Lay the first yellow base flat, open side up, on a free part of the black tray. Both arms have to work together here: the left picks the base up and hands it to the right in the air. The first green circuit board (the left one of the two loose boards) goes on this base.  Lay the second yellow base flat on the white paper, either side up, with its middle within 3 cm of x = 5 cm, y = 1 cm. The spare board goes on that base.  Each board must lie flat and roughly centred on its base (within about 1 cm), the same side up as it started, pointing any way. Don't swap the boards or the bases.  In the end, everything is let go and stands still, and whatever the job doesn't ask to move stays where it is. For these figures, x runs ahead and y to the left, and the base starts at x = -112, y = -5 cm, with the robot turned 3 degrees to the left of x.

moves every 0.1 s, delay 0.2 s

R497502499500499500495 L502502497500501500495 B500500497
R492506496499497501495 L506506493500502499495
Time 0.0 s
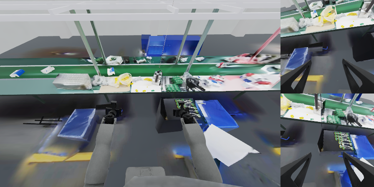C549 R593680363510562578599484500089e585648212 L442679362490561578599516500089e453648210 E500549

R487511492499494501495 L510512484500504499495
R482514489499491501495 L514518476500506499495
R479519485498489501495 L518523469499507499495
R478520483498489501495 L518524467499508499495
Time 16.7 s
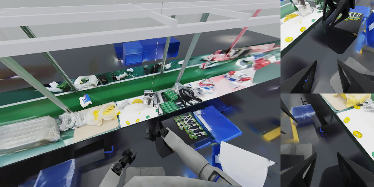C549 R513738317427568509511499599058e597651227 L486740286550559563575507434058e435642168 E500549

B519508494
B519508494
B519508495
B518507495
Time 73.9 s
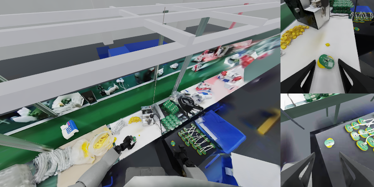C550 R590765294491570571600505508068e585645183 L481749311561558554564505423065e417642209 E500549

hold
L497499499
L495496498
L492489494
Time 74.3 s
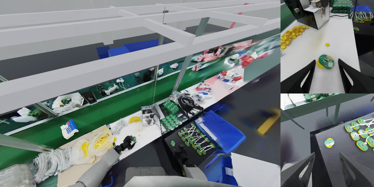C550 R590765294491570571600505508068e585645183 L482748312561558554563505423065e415642208 E500549

L485486490
L479482486
L477479485
L477477484
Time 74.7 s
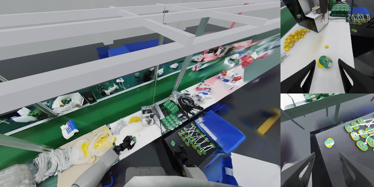C550 R590765294491570571600505508068e585645183 L480743309562557554563505423065e410639205 E500549

L479477484
L483482486
L485486488
L489491493
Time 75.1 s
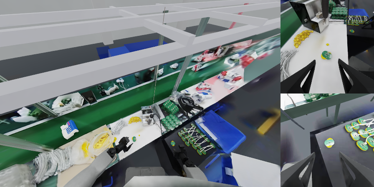C550 R590765294491570571600505508068e585645183 L473733303562557554563505422065e401633199 E500549

L492494496
L496497498
L497499500
L498501500
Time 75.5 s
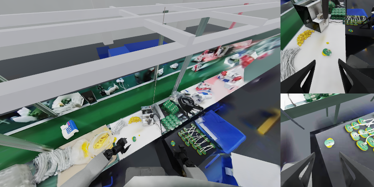C550 R590765294491570571600505508068e585645183 L470730301561558554563506422065e397630197 E500549

L498501500
L498501500
L498501500
L498501500
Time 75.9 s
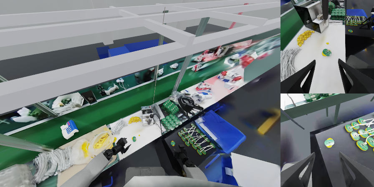C550 R590765294491570571600505508068e585645183 L470730301561558554563506422065e397630197 E500549

L498502500
L498501500
hold
hold
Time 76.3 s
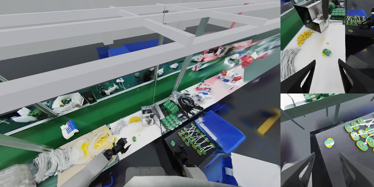C550 R590765294491570571600505508068e585645183 L470730301561558554563505423065e397630197 E500549

hold
hold
hold
hold
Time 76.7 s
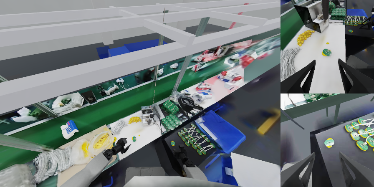C550 R590765294491570571600505508068e585645183 L470730301561558554563505423065e397630197 E500549

hold
hold
hold
hold
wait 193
done
